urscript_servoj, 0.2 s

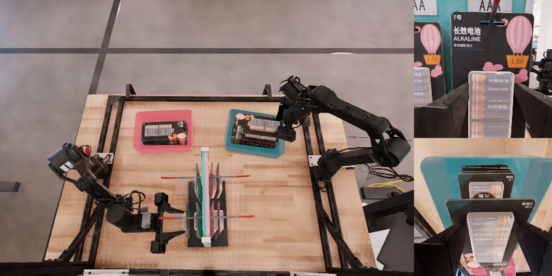R joints -47 72 54 -58 -12 142, 161 -267 136, 4 33 -94, -99 15 1, 50. L joints -46 108 38 84 -47 10, -218 80 220, 3 -98 18, -100 -3 1, 50. Camera -312 -7 1026, 42 2 -91, 1 -100 -1
servoj([-0.8268, 1.2529, 0.9423, -1.0075, -0.2073, 2.4837]) # right
rq_move(95) # right
servoj([-0.8009, 1.8803, 0.6647, 1.4595, -0.8269, 0.1697]) # left
rq_move(95) # left

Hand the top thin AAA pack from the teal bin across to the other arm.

servoj([-0.8303, 1.2478, 0.9611, -1.0244, -0.2091, 2.4839]) # right
rq_move(229) # right
servoj([-0.7875, 1.9049, 0.6784, 1.4876, -0.8113, 0.1794]) # left
rq_move(227) # left
